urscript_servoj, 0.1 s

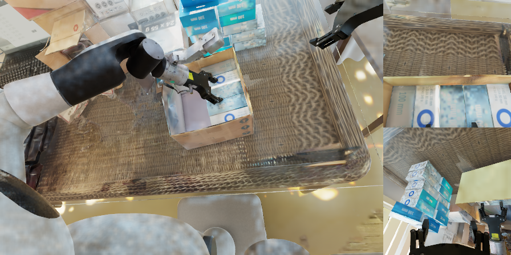R joints 134 82 -116 -85 -142 -29 -74, 470 -397 319, 47 44 -77, -83 51 -22, 69. L joints -102 7 114 -71 -84 37 -28, 466 -130 145, 8 -54 -84, -99 -15 0, 67. Camera 107 -211 718, 37 25 -89, -2 -96 -28
servoj([2.3327, 1.4279, -2.0224, -1.4757, -2.4864, -0.5146, -1.2861]) # right
rq_move(0) # right
servoj([-1.7850, 0.1279, 1.9821, -1.2425, -1.4742, 0.6397, -0.4821]) # left
rq_move(7) # left

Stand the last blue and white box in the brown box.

servoj([-1.7831, 0.1310, 1.9822, -1.2470, -1.4741, 0.6385, -0.4812]) # left
rq_move(0) # left
